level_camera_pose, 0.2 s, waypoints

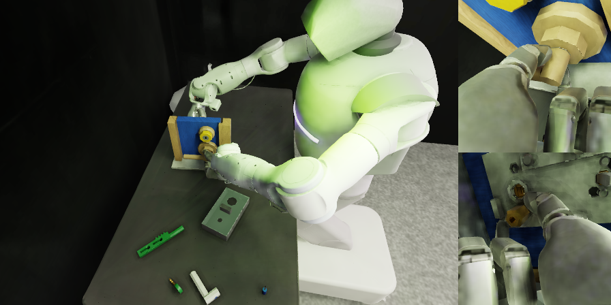R -103 748 806, 48 37 -79, 53 -84 -8, 34, tips -52 -68 200, -49 -110 198, -29 -73 101, -9 -76 96, 11 -84 87. L -91 744 712, -33 12 94, 15 99 -7, 16, tips -42 85 192, -44 113 194, -23 80 98, -2 81 92, 15 86 84. Camera 826, 0 72 70, 100 0 0
R474687452548537421553416492034t500500500i500500500m500500500r500500500l500500500 L477686428467512594515599493016t500500500i500500500m500500500r500500500l500500500

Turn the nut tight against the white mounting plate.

R474687453539548421571430491037i500501500 L477686428468511594514599494000
